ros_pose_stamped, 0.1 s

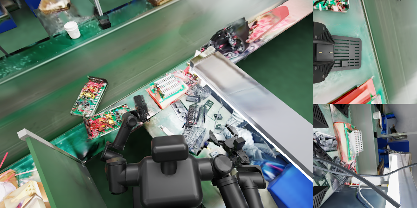R 265 -334 235, 93 27 -26, 27 -96 -4, 108. L 576 140 31, 65 13 -75, 20 -98 0, 35. Camera -132 48 1278, 49 -2 -87, -9 -100 -2
right_pose: {position: {x: 0.2651, y: -0.3342, z: 0.2346}, orientation: {x: -0.789, y: -0.096, z: -0.599, w: 0.098}}
right_gripper: {position: 0.1078}
left_pose: {position: {x: 0.5763, y: 0.1397, z: 0.0306}, orientation: {x: -0.931, y: -0.092, z: -0.352, w: 0.036}}
left_gripper: {position: 0.0347}

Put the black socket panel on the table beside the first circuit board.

left_pose: {position: {x: 0.5797, y: 0.1396, z: 0.0259}, orientation: {x: -0.932, y: -0.093, z: -0.348, w: 0.034}}
left_gripper: {position: 0.0000}
